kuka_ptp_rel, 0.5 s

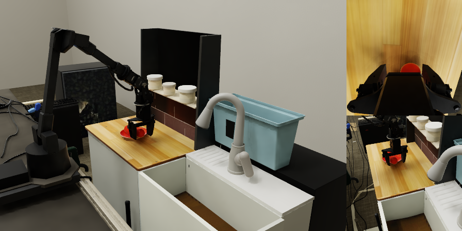R joints 7 15 23 4 54 92, 303 43 26, -3 -1 -100, -100 -8 3, 56. Camera -154 -830 427, 52 79 -33, 83 -56 -1

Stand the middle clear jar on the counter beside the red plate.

PTP_REL {A1 0.00, A2 -2.49, A3 -1.93, A4 0.14, A5 4.35, A6 1.35}
GRIP(56.0)
